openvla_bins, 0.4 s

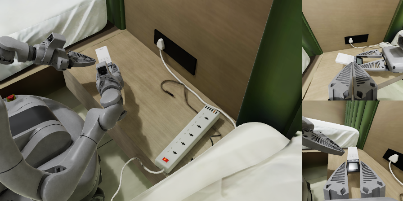R -180 -129 1485, -16 -44 88, 94 -35 0, 52. L -240 -159 1466, 81 6 59, 38 70 -60, 0. Camera 1125, 0 -66 -75

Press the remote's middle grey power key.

123 125 131 129 128 125 25 132 130 131 128 128 129 0
